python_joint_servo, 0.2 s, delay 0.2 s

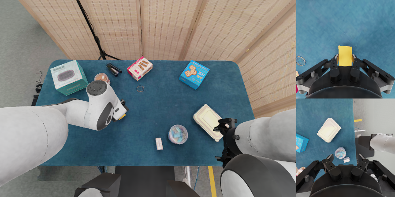R joints 0 -40 1 -153 1 113 46, 329 -247 310, -2 1 -100, -100 2 2, 85. L joints -7 15 0 -143 0 157 77, 466 192 55, 0 0 -100, -78 63 0, 45. Camera 293 -1 767, 37 3 -93, 10 -99 1
right.servo_j([-0.006, -0.696, 0.009, -2.679, 0.016, 1.967, 0.802])
right.gripper.move(0.085)
left.servo_j([-0.115, 0.257, -0.001, -2.493, 0.001, 2.748, 1.347])
left.gripper.move(0.045)

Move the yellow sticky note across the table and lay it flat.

left.servo_j([-0.030, 0.173, 0.019, -2.583, -0.007, 2.755, 1.459])
